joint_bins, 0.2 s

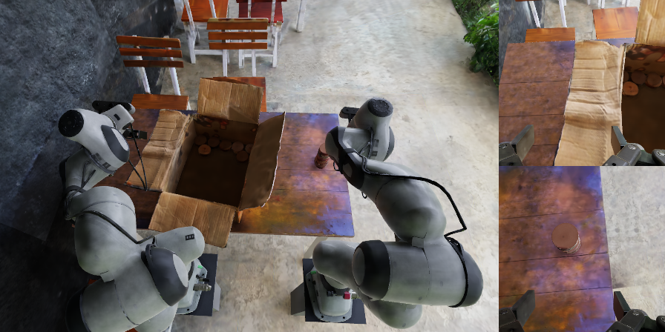R joints -5 -29 1 -151 -1 134 1, 439 -321 286, 23 -3 -97, -8 -100 1, 87. L joints 22 -41 8 -153 -13 137 39, 406 474 371, 51 -1 -86, -4 -100 0, 87. Camera -188 20 1242, 49 2 -87, 5 -100 0

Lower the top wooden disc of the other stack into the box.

128 140 129 135 128 127 131 254 129 130 134 132 131 127 132 253
